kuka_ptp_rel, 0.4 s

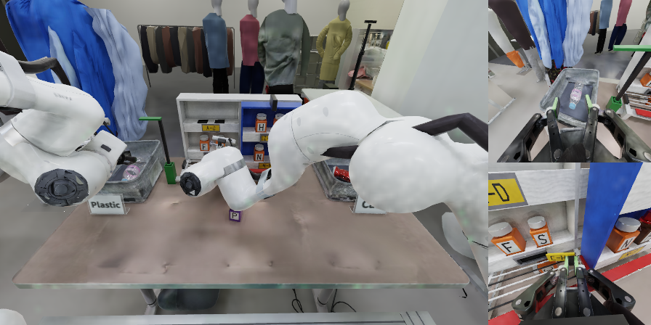R joints 37 43 12 -87 -94 118 125, 670 46 81, 88 -28 -38, -30 -95 1, 14. L joints 16 -28 -18 -154 128 159 -144, 516 419 206, 87 34 -35, 36 -93 0, 59. Camera -58 15 561, 83 -3 -55, -2 -100 2

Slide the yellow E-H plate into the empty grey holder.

R: PTP_REL {A1 0.05, A2 0.86, A3 -0.79, A4 1.43, A5 0.18, A6 0.80, A7 -0.58}
R: GRIP(0.0)
L: GRIP(58.3)
